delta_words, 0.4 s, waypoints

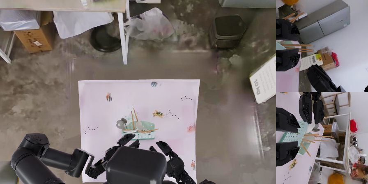R 72 1143 267, -54 34 77, 82 0 57, 23. L -31 1142 302, 77 0 63, 58 39 -71, 20. Camera 1359, -1 90 44, 100 1 0

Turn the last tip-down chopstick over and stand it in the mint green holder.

R right 0 open 1 L right 43 up 3 away 31 tipleft 2 close 1
